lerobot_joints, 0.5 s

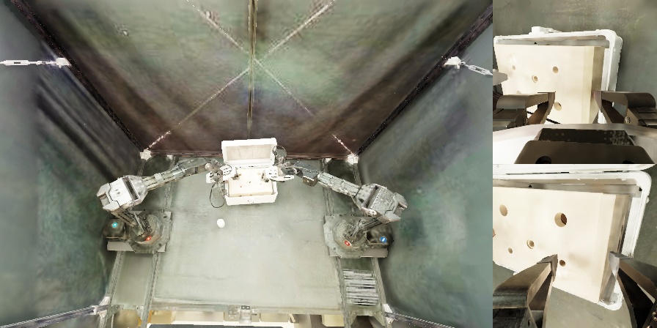R joints -38 2 22 17 39 35, 235 -90 147, 14 47 -87, 17 -88 -44, 55. L joints 37 5 18 -21 45 133, 227 77 146, 2 -45 -89, -9 89 -45, 54. Camera -175 8 1137, 44 0 -90, 2 -100 1
{"right_j1.pos": -37.7, "right_j2.pos": 1.5, "right_j3.pos": 21.9, "right_j4.pos": 16.6, "right_j5.pos": 39.3, "right_j6.pos": 34.5, "right_grip.pos": 100, "left_j1.pos": 36.5, "left_j2.pos": 5.2, "left_j3.pos": 17.6, "left_j4.pos": -21.2, "left_j5.pos": 45.5, "left_j6.pos": 132.7, "left_grip.pos": 99}

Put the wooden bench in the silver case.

{"right_j1.pos": -38.3, "right_j2.pos": -1.2, "right_j3.pos": 21.5, "right_j4.pos": 16.0, "right_j5.pos": 42.2, "right_j6.pos": 35.0, "right_grip.pos": 100, "left_j1.pos": 37.0, "left_j2.pos": 2.4, "left_j3.pos": 16.9, "left_j4.pos": -20.4, "left_j5.pos": 48.6, "left_j6.pos": 131.6, "left_grip.pos": 95}
